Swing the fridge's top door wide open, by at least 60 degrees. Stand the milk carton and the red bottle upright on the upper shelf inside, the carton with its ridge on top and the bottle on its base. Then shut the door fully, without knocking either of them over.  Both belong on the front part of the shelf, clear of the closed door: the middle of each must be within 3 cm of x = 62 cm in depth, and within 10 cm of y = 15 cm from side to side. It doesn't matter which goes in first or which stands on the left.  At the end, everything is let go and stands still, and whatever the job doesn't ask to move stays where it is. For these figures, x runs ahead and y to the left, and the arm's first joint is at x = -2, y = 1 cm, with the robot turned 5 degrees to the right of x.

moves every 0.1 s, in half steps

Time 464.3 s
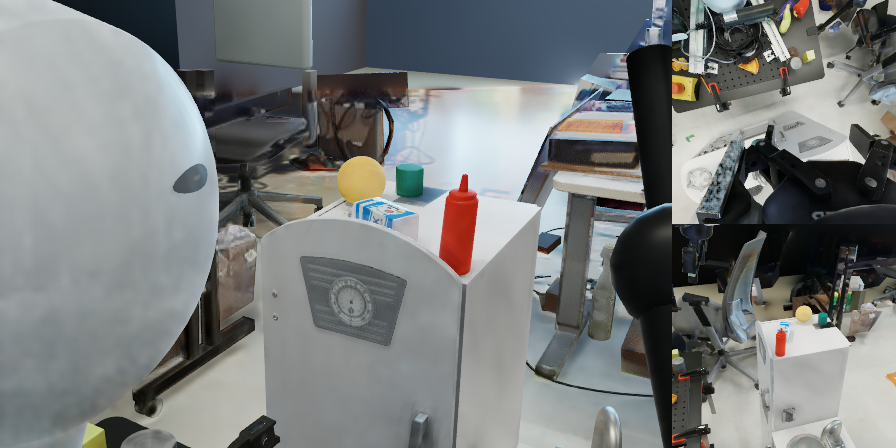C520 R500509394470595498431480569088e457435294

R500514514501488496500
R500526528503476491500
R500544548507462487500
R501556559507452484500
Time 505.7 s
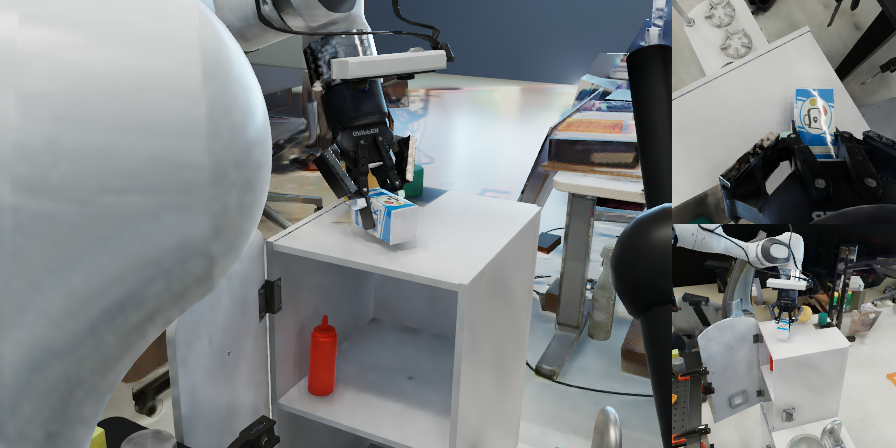C520 R514579466525589461416499446036e459492382

R480440466536512521490
R473450454538512524490
R471470449533508521490
R474486449524504518490
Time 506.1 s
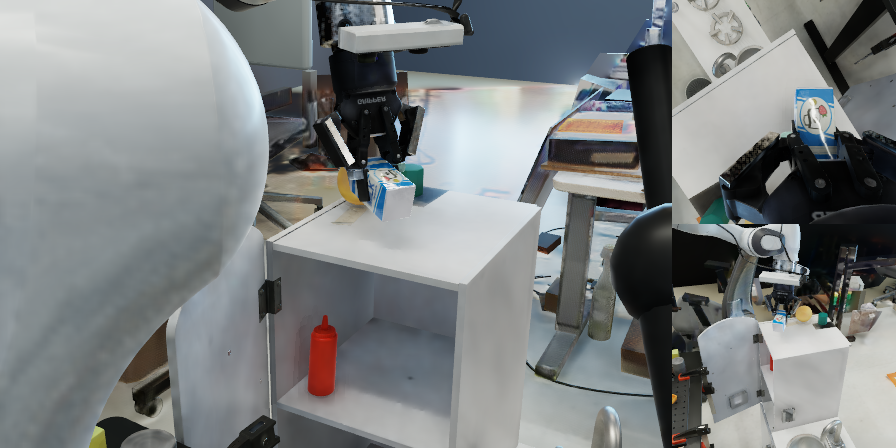C520 R511571463514596474412500452036e455476374

R478496459519502513490
R486500469517500508490
R493502482514498506490
R498500490511498503490
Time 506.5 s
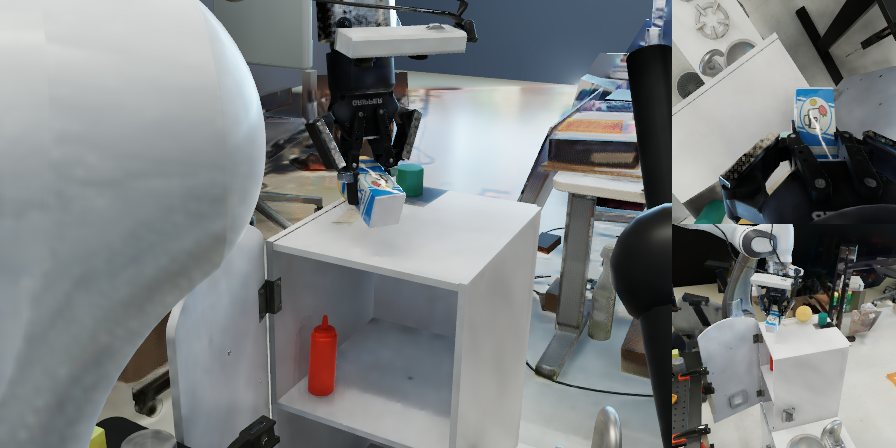C520 R508571458508597479411498455036e454468369

R501500499508496500490
R507498504507496499490
R507498507507496499490
R509498508507496499490
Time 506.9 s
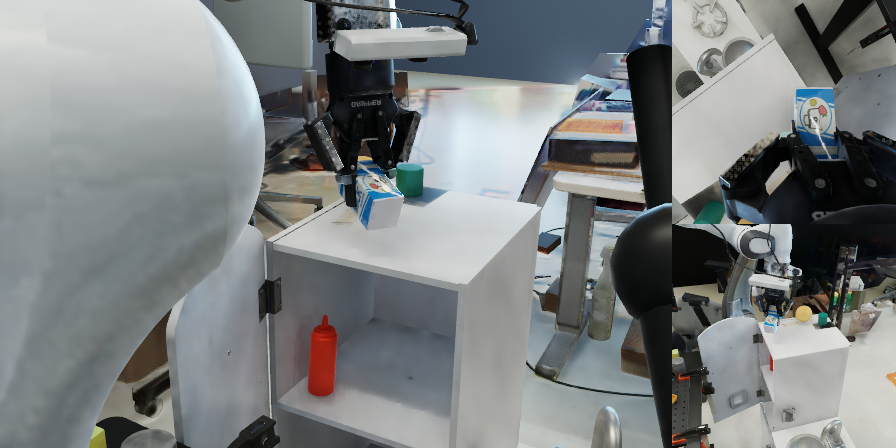C520 R508571458508598481411498455036e453466368

R507498507504496499490
R504498504
R503498503
hold
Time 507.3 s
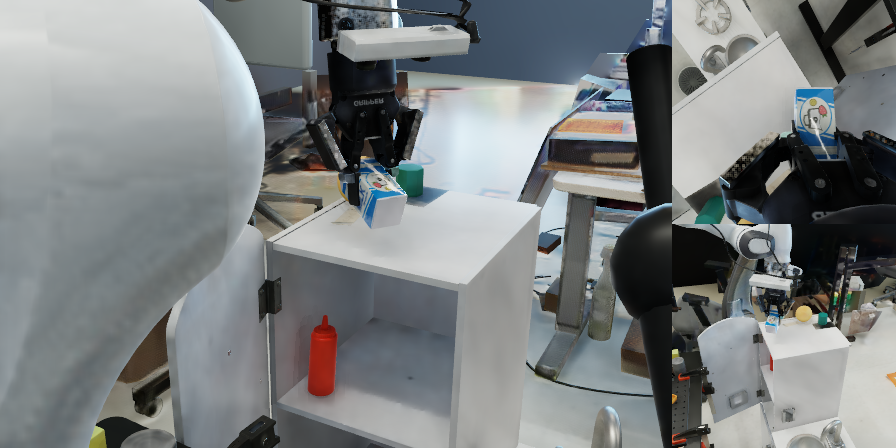C520 R509570458509598482412499453036e453466368

hold
hold
R490500485506506503490
R480500469511512506490
R465504444521518510490
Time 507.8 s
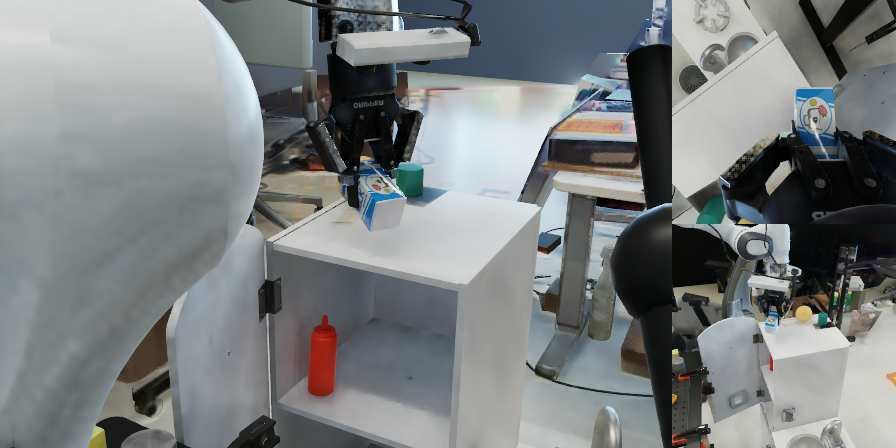C520 R508571457508599486411500455036e453464365

R451506424527524512490
R453504426524522512490
R445516421527522515490
R444526423531522517490
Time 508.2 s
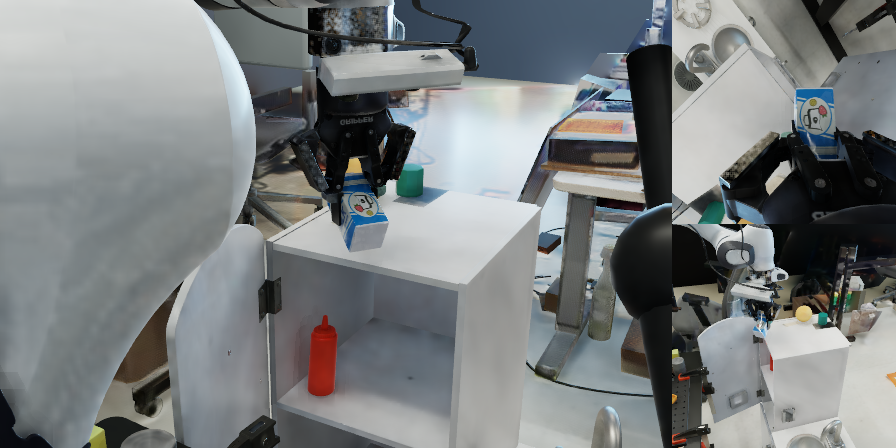C520 R503574448502600498407501463036e451454356

R454526433528520514490
R457538435531516514490
R458548445534512514490
R466544458533510512490
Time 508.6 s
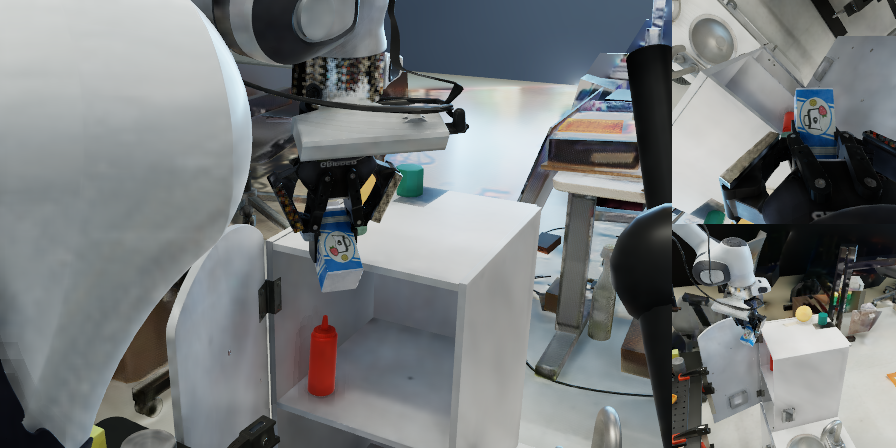C520 R497581439497599514404501472036e454448348

R476552465531508511490e541488487
R484556476533506510490
R493560490533506510490
R501562499533506510490
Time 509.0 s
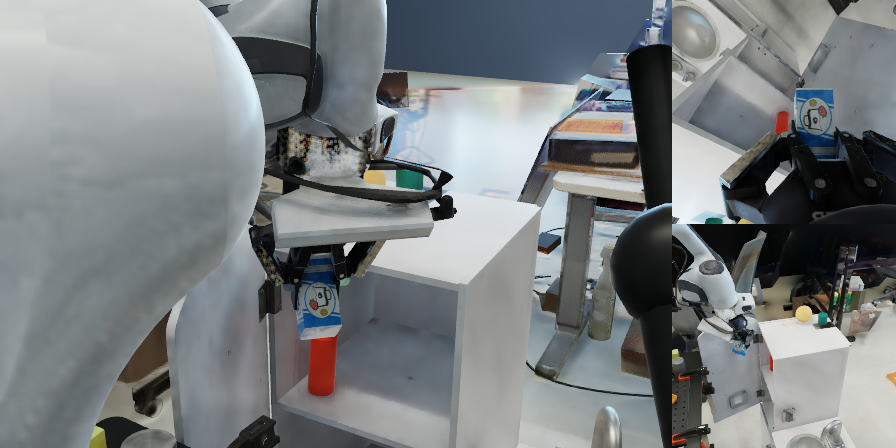C520 R493591433492595530403500477036e458448349

R507566515533506507490
R514576531534506505490
R525584558537508505490
R529592579540508505490
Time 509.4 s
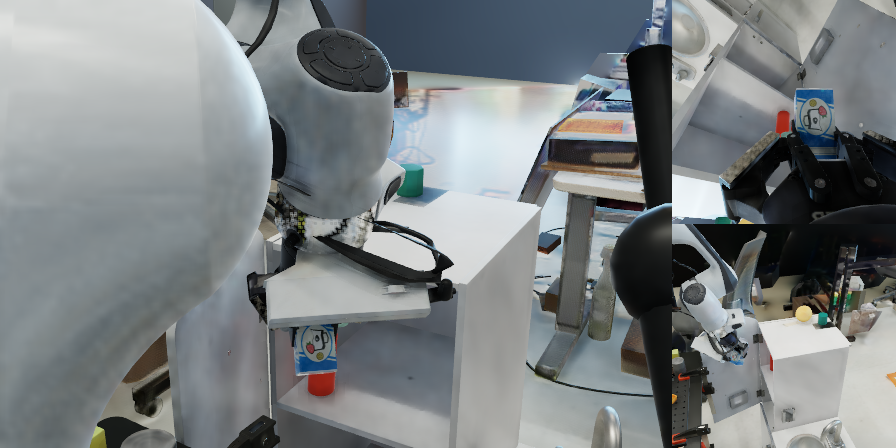C520 R492601431491589545402499482036e461452354

R532586587537506505490
R543580599538506504490
R549574607540506502490
R548564606538506504490
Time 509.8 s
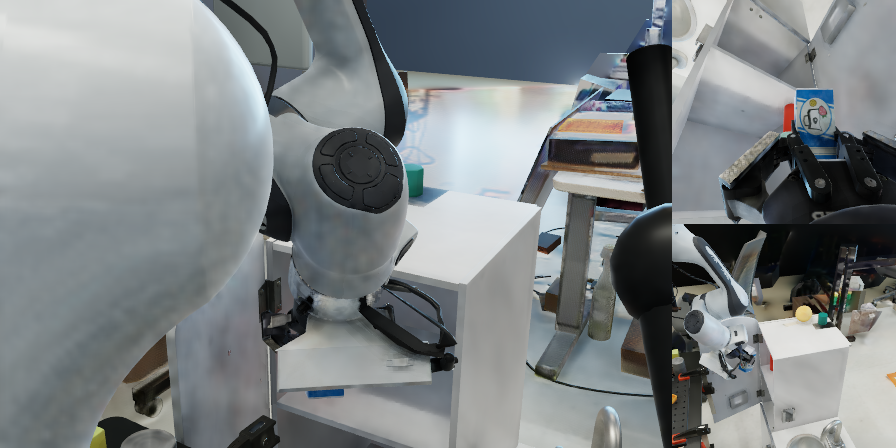C520 R495610438491581558401499485036e462460363

R551560608540506502490
R553558611542506502490
R549552604540504502490
R548554600538504501490e501608565
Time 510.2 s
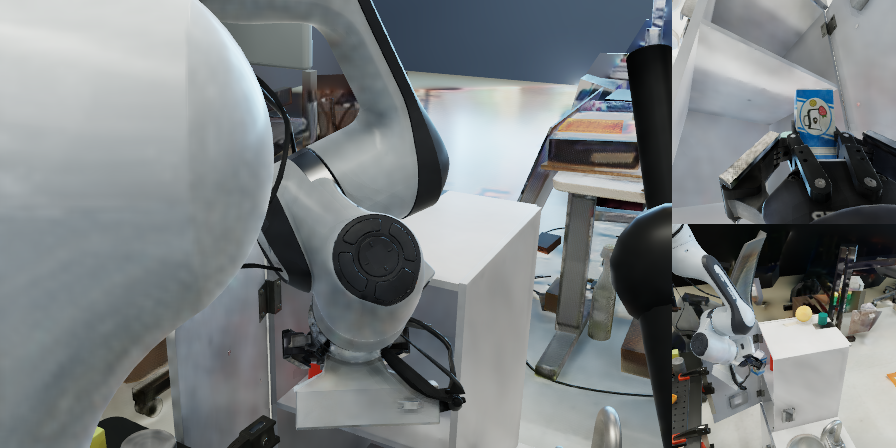C520 R500618450492568573401499490036e463471372

R545552594535504501490e496610561
R539550589533502501490
R526542573525500500490
R518540562520498500490
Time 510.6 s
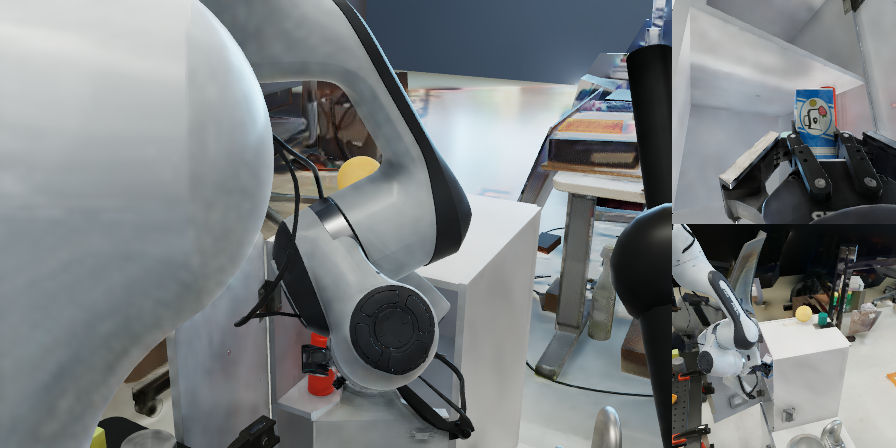C520 R505623457494558581400500493036e463481378

R515536554517498500490e490576530
R515534551517498500490e490572527
R512530545514498500490
R506530540513496501490
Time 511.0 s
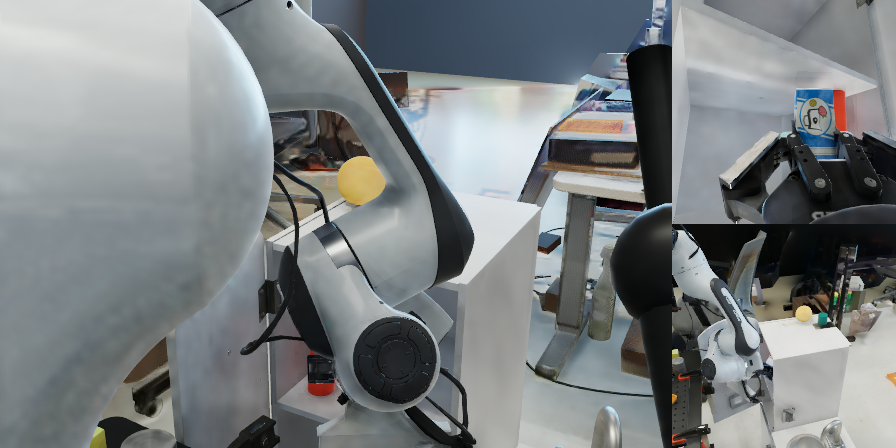C520 R506626460495555584400501493036e462487380

R503530534510496501490
R503528531509496503490
R505528530509496503490
R505526530509498503490e493550516
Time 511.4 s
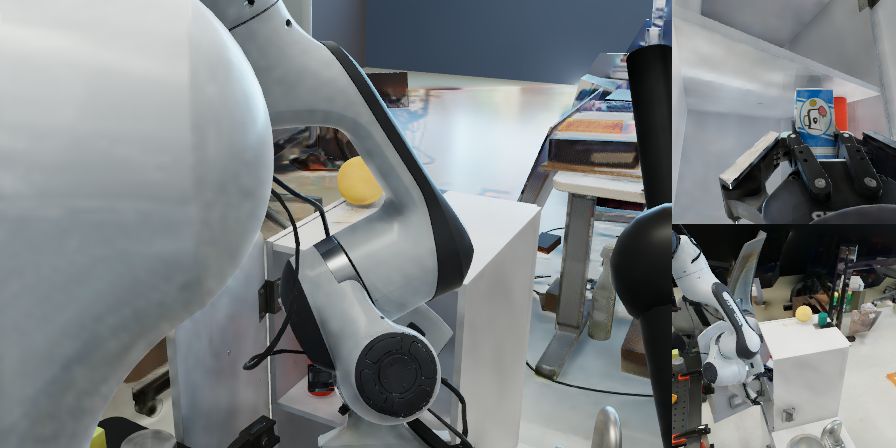C520 R506630461494554584400501493036e462490381

R505522530509498503490e493544513
R503518528509498503490
R499514527507496504490
R499510527507498504490
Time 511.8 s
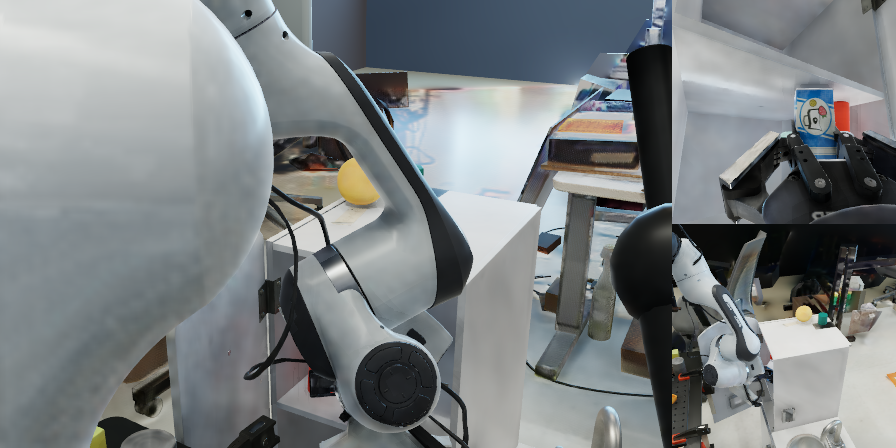C520 R507631462495553584400502493036e461492382

R500508525507498504490
R500506525507498504490
R500508520506498503490
R500510514
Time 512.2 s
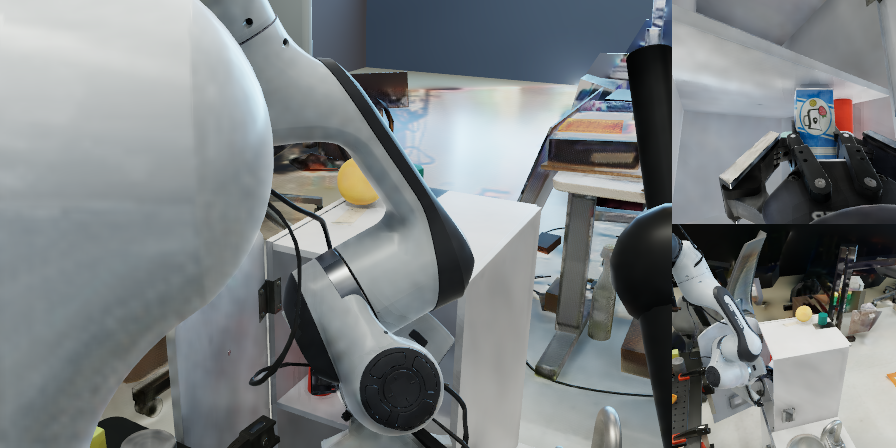C520 R507632464494551586400501492036e461494383

R501508507
R500502503
hold
R499500496
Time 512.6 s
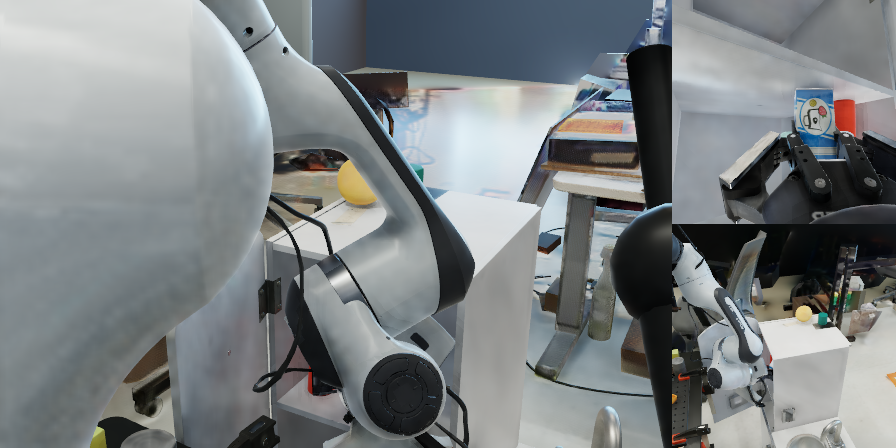C520 R507632465493550586400501492036e461496383

R499500496
R499500496499500501525
R499500496499500501525
R499500496499500501525
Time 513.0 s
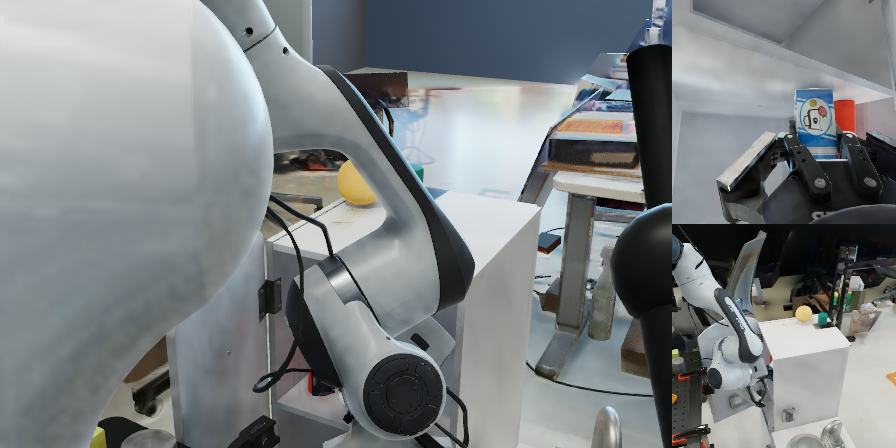C520 R507632465493550586400500492046e461496383

R499500496500500500520
R499498499500500500511
hold
hold
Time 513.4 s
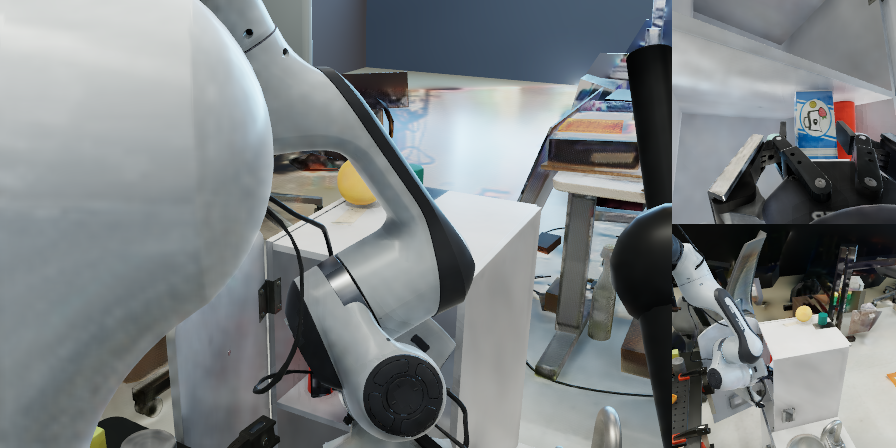C520 R507633465493550586400500492062e461496383

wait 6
R500482486496502499500
R501466473492506500500
R501450462476514499500
R500438455465522499500
R488420441456522499500
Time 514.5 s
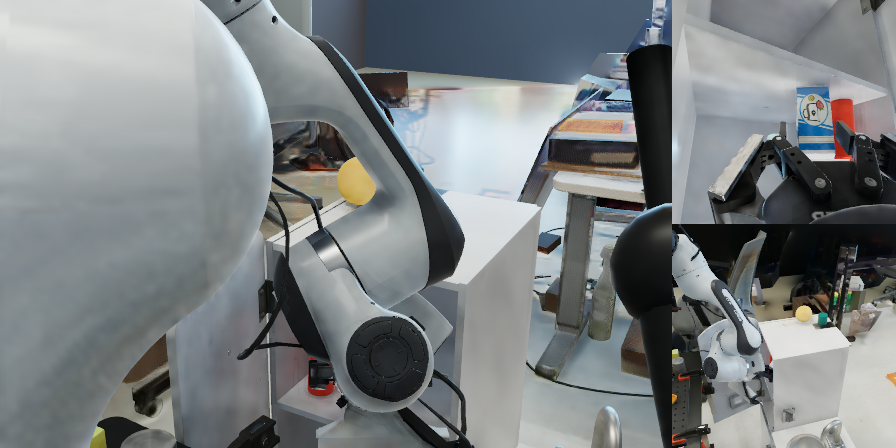C520 R508629461499560580400500499062e459488380

R475408428453520502500
R464392406456510502500e464364425
R461382389460504503500e479358410
R456372384465498502500
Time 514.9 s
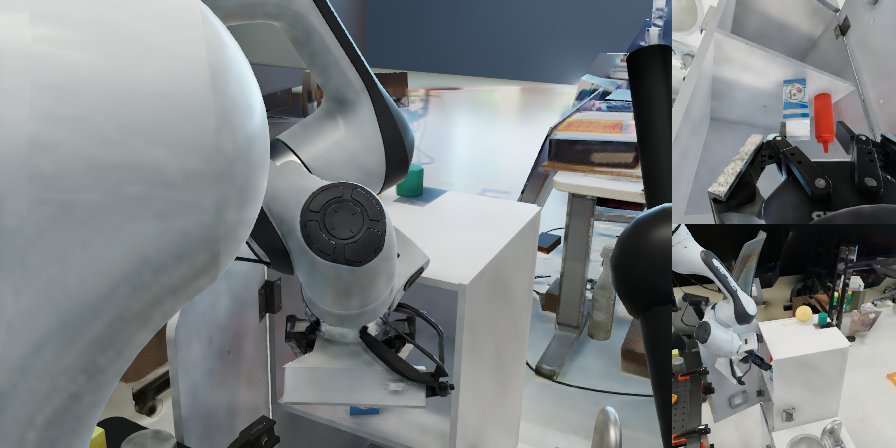C520 R503616449503577564400501503062e454472371

R451364385466494503500
R447356403469492503491
R445352421468492505491
R449366447473494505490
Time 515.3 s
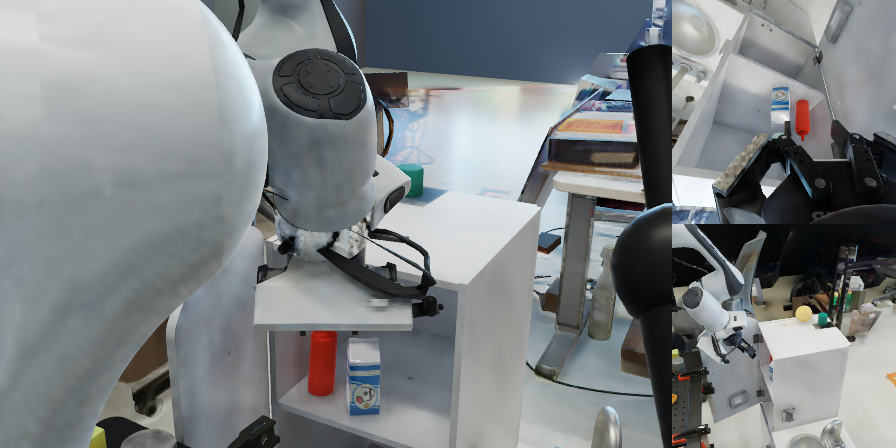C520 R495598436500587549400501498052e456454356

R454382464477496503500
R464404473482500502495
R473422476482502502500
R476436476482504502500
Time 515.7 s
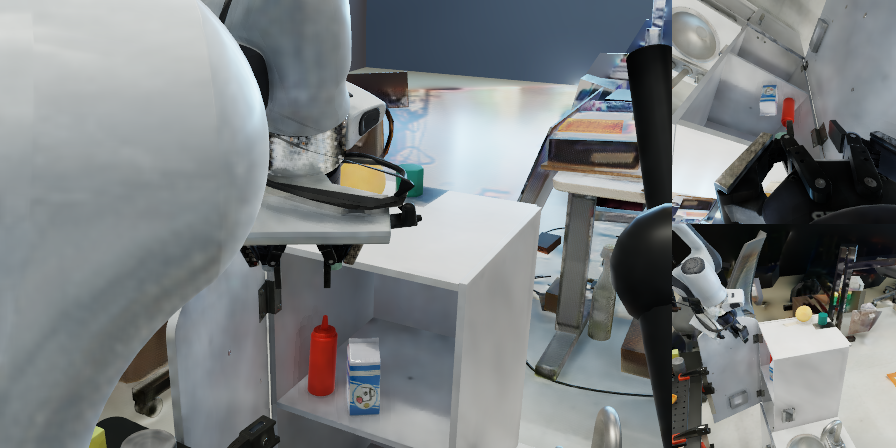C520 R490584434499592539400501495047e459444343

R476440476483506500500
R470442479484506502500
R469454481487506504500
R464454482486504506500
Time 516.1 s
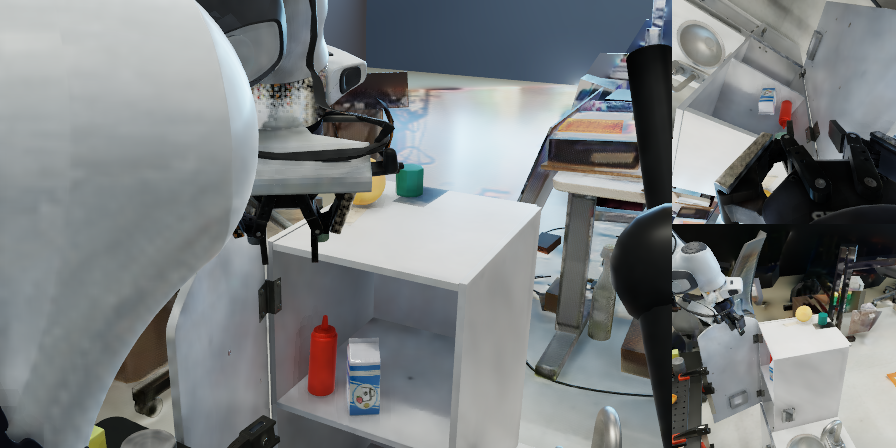C520 R486577433501595531400502495047e460440334

R457446481480504506500
R466452483483504506500
R452438484479506504500
R446444486479506504500
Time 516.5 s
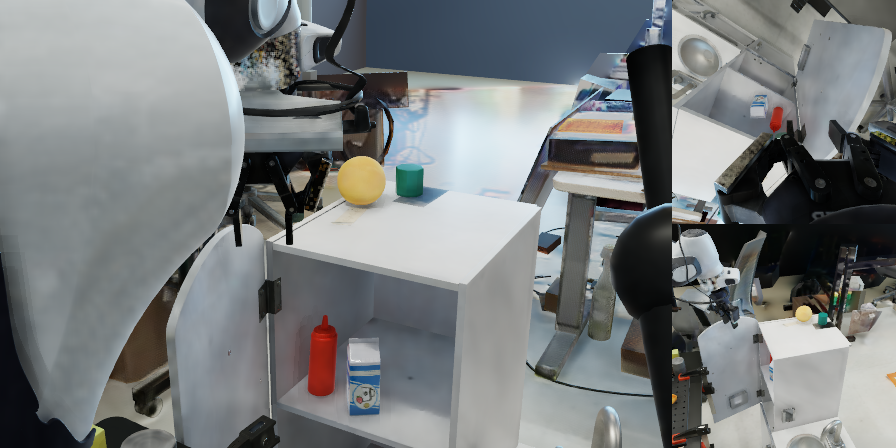C520 R479571430500598522400501494047e464438327

R445448491480506503500
R453456499484506502500
R466466503486506500500
R482474504487506499500
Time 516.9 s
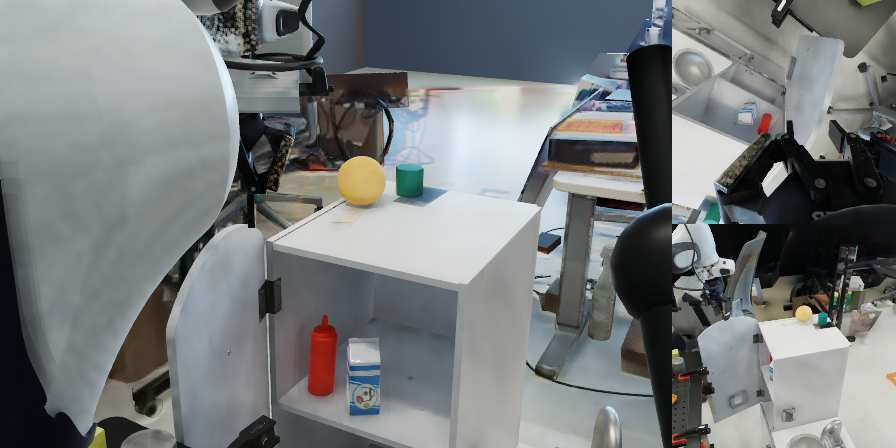C520 R471566428498599515400499495047e467436322

R486484509491504497500
R490492510494504497500
R490496510494504497500
R490500510494504497500
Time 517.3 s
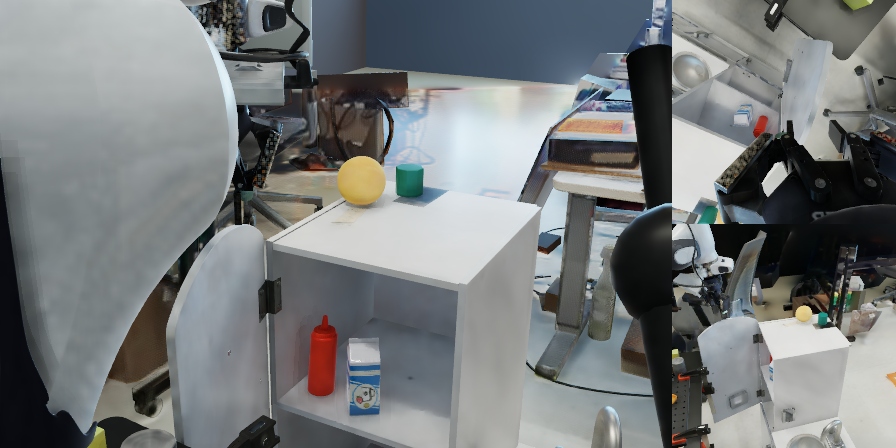C520 R468566428498599513400498495047e467436322

R489502511494506497500
R487504513494506497500
R492504514494506497500
R497502514494506497500
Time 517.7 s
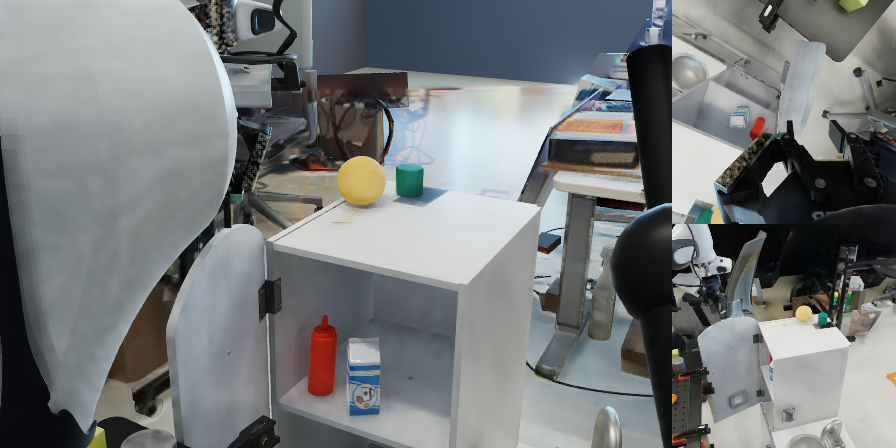C520 R466567428498599512400499495047e466437322

R502500516494506497500
R504498516497506497500
R504496516497506497500
R504496516497506497500
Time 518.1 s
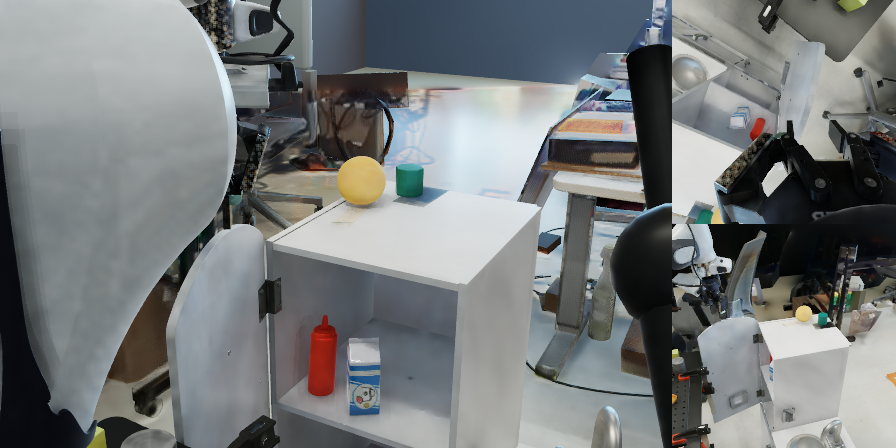C520 R465567428498599511400499495047e466437323

R503496514
R503498511
R501500507
hold
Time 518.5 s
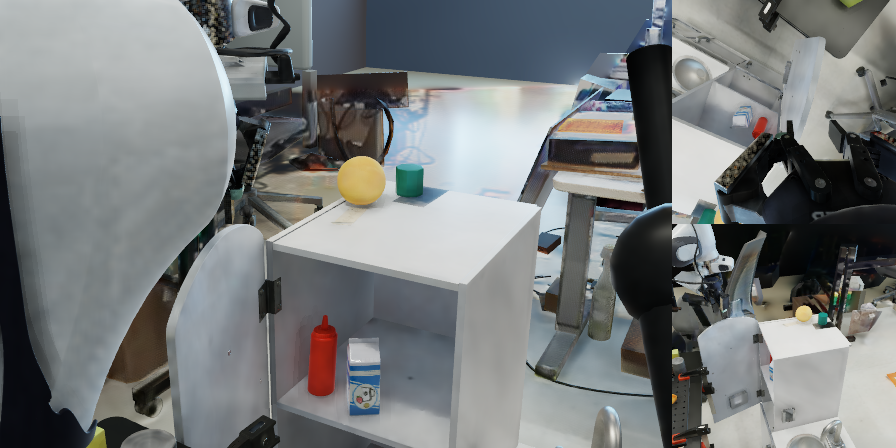C520 R466566430500599510400500497047e464437324

hold
hold
hold
hold
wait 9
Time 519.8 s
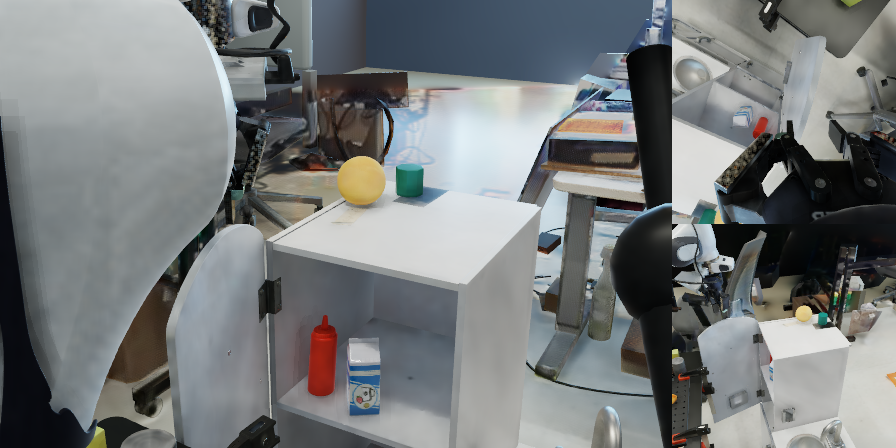C520 R466566430500599510400500497047e464437325

R501500496
R500502494
R500502494
R499502496
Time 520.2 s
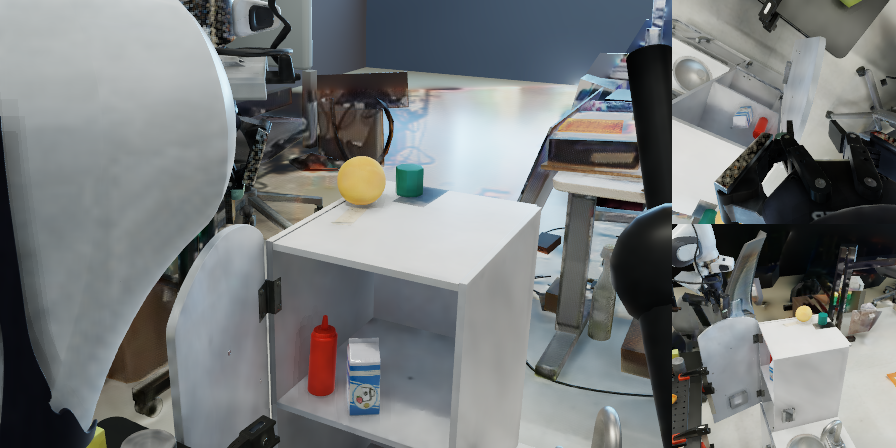C520 R466566430500599510400500498047e464437324

hold
hold
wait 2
R501524501
R501546501
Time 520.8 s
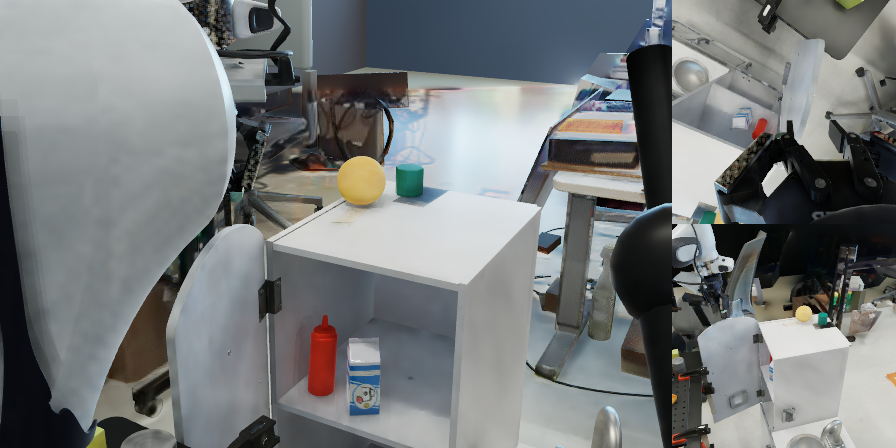C520 R466567429499600509400499498047e464437325

R503574503
R506596508
R527586510503492494500
R550570509503488491500
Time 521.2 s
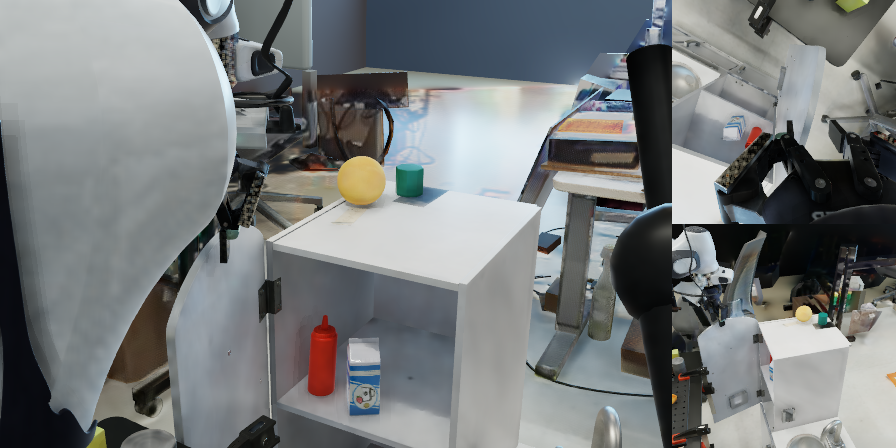C520 R465577427496600509400497496047e459439330

R581544512503482491500
R601524512503478494500
R594510516504478496500
R598506526504474496500
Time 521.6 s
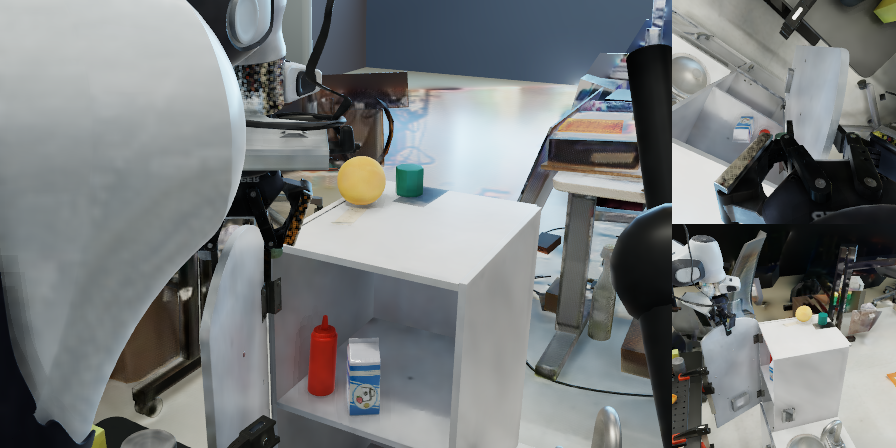C520 R475580426497600508401498488048e459440334

R598506534504470496500
R591508539501470496500
R591510547500466497500
R591512556499464496500
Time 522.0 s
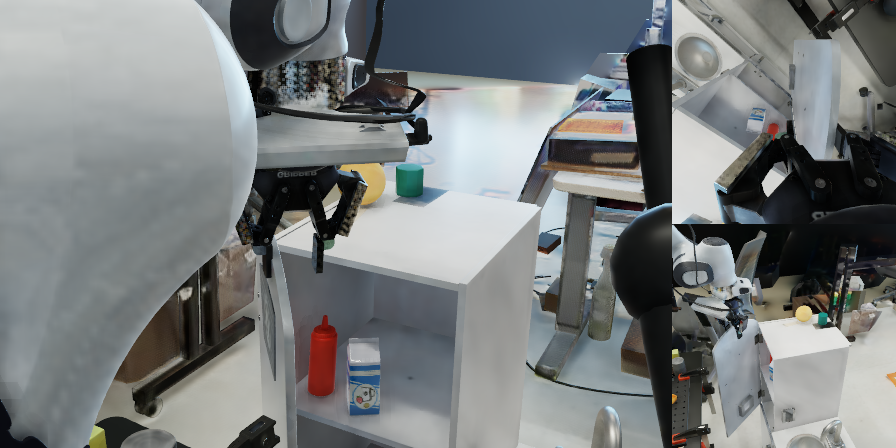C520 R489579429495599510404498472048e461441337

R585514559499466496500
R584516568499464496500e514540578
R579518574499464496500e516544580
R567520569497470497500
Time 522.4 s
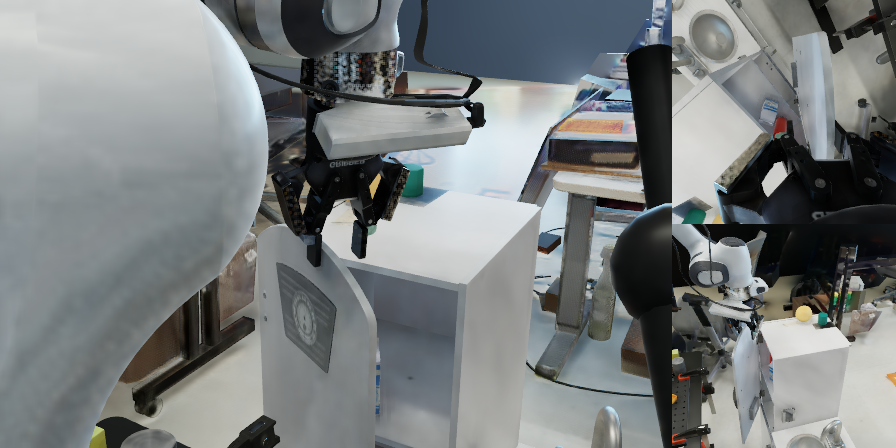C520 R500578435495599510410500456048e463444343

R557520567497474497500
R546522562499478499500
R532522551497482500500
R527522546497484500500
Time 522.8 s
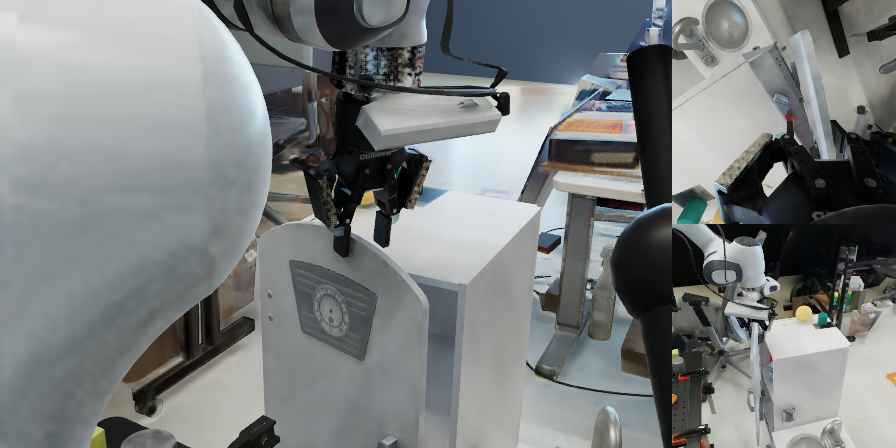C520 R506578441494599509415500447048e465448348

R524522544497486500500
R523522542497488500500
R519520535500490500500
R517522534500492500500
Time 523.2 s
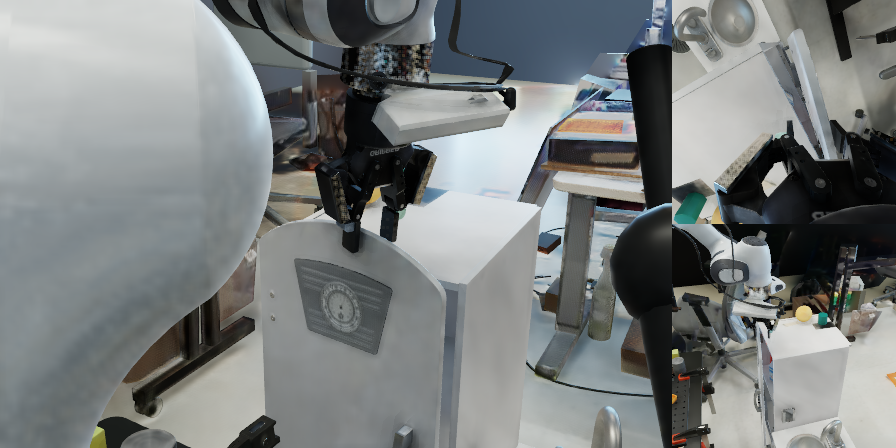C520 R508578444494599508418500443048e465450351

R516520532499492501500
R516520532499492501500
R517520534499490501500
R517520534499492501500
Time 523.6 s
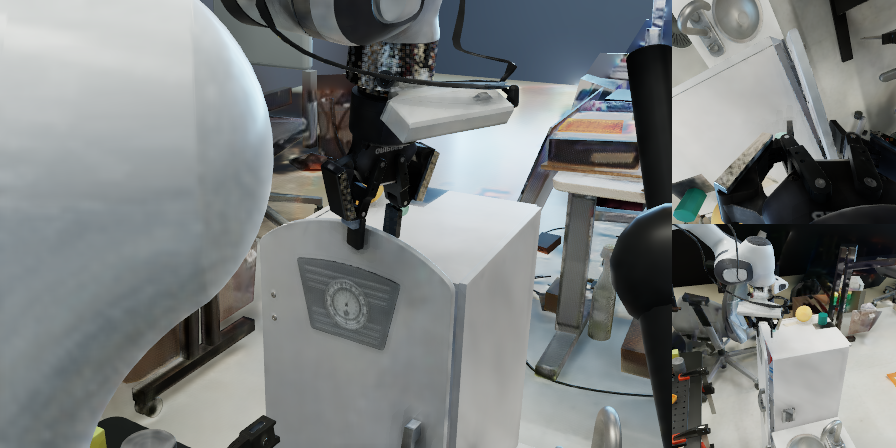C520 R509578447494599508421500439048e466451353

R514522528499494501500
R512522523
R509522517
R506522514
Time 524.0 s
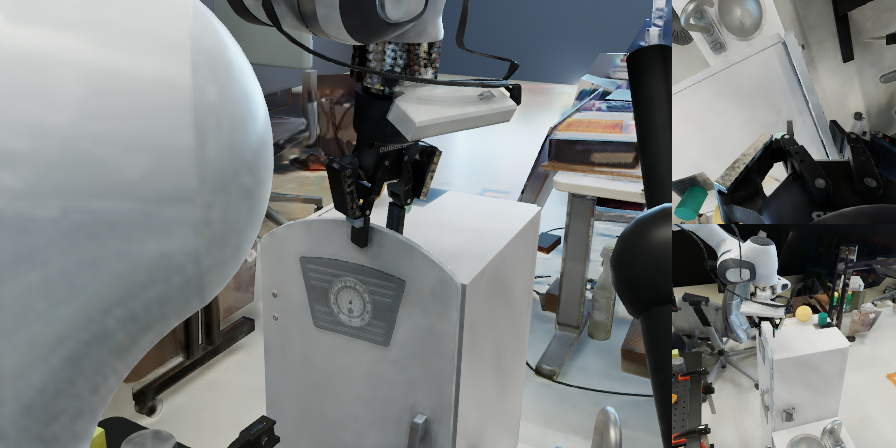C520 R510579449494599508421500438048e466452355

R506520514
R507518513
R507514510
R507508510
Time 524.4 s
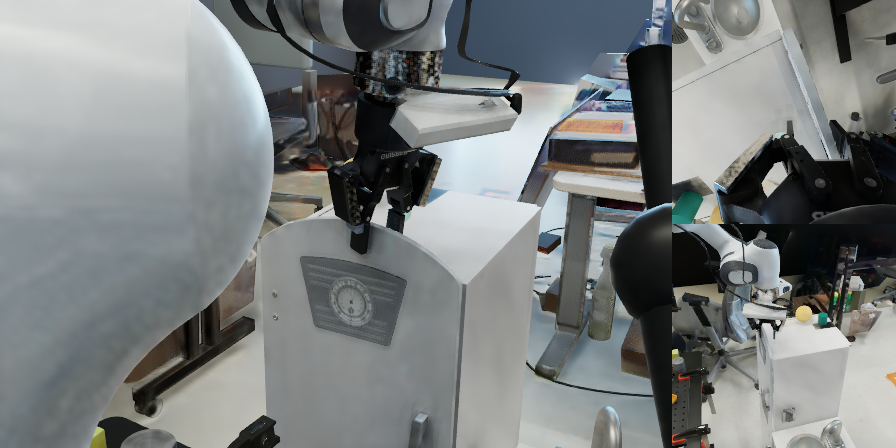C520 R510581449492599507422498437048e467453356

R507504510
R507500510
R507500510
R507500510
R500500497503500497540
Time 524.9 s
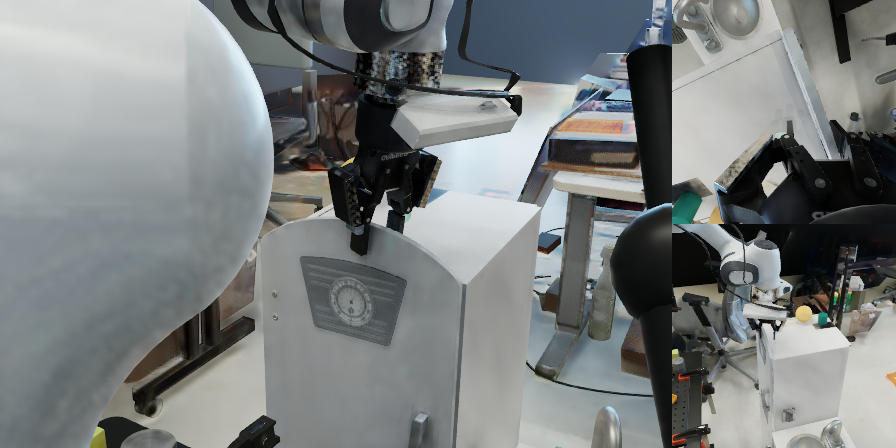C520 R510581449492599506422498437048e467454356

R493498485503500497540
R488486477503500497539
R484472470503500497530
R483440466503500497521
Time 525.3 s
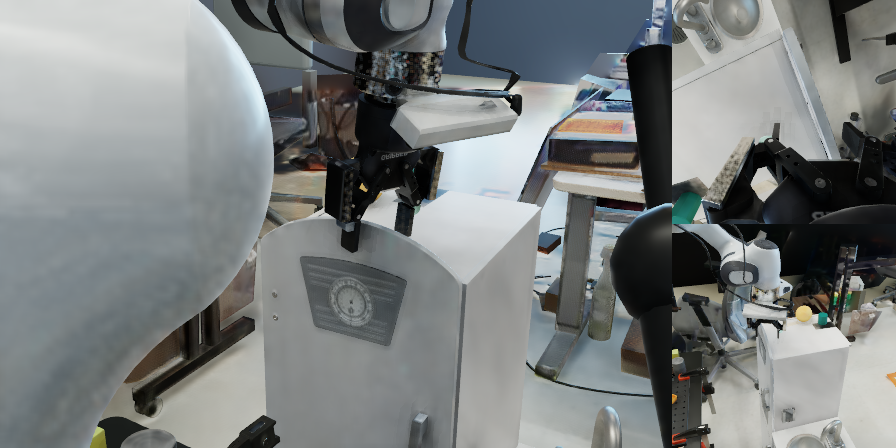C520 R510581449492599506422498437075e467454356

R480410463503500497513
R475384454
R470372442
R467388437
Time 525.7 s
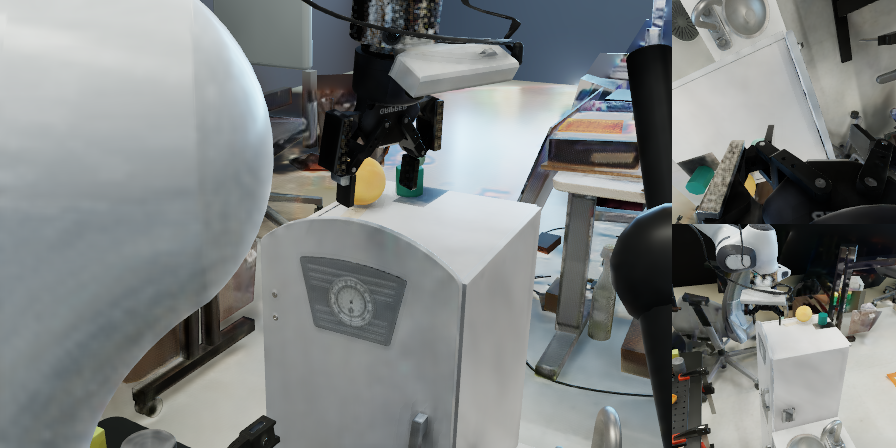C520 R510566449494599509423501436088e467448348

R465410435
R470446439
R474476449
R478494456496504499500
